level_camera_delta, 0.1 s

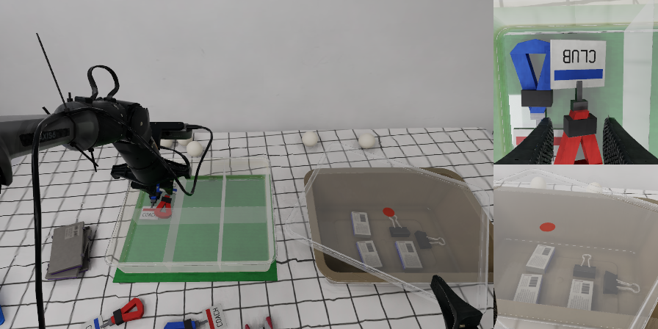R 293 401 163, -10 33 94, 99 -3 12, 100. L -189 491 401, 0 98 21, 100 0 -2, 28. Camera 546, -2 73 69, 100 3 0

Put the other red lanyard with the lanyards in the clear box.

L496460486499509501513
